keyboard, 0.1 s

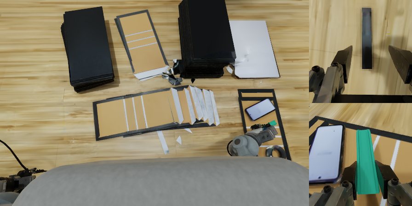R 614 869 138, 74 57 35, 43 1 -90, 26. L -463 840 -97, 37 93 6, 17 0 -98, 51. Camera 946, 3 95 30, 100 -3 0

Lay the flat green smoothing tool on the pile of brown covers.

R> d3 f5 w1 x26 L> a1 f7
